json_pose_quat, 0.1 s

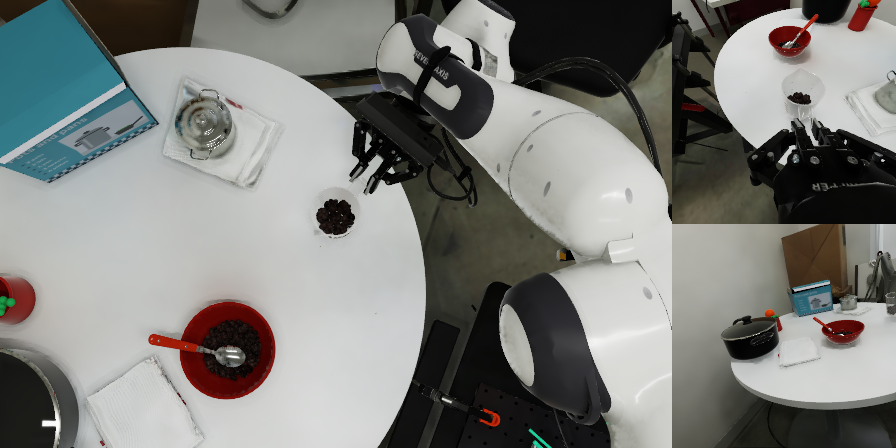R 447 -385 96, 24 66 -71, 94 -33 1, 22. Camera 395 -144 1106, 7 -15 -99, -93 -38 0
{"arm": {"position": [0.447, -0.385, 0.096], "rotation": [0.214, -0.754, -0.537, -0.314], "gripper": 0.022}}

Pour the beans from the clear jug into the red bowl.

{"arm": {"position": [0.467, -0.346, 0.115], "rotation": [0.230, -0.738, -0.557, -0.304], "gripper": 0.001}}
